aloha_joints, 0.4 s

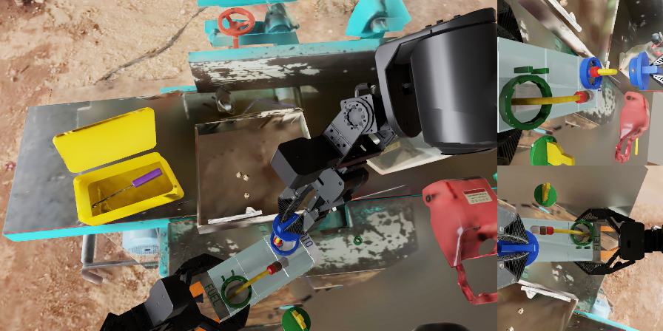R joints 59 -114 -65 -136 -62 48 38, 327 -126 172, -2 43 -90, 100 4 -1, 11. L joints -9 46 -38 -121 16 24 -45, 307 -24 32, 3 -87 -50, -100 -3 0, 86. Camera 173 34 757, 42 -23 -88, -48 -88 0
[-0.153, 0.797, -0.669, -2.120, 0.282, 0.423, -0.783, 0.91, 1.038, -1.993, -1.130, -2.382, -1.086, 0.834, 0.659, 0.12]

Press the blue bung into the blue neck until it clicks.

[-0.153, 0.797, -0.669, -2.120, 0.282, 0.423, -0.783, 0.48, 1.070, -2.013, -1.125, -2.374, -1.093, 0.826, 0.613, 0.00]
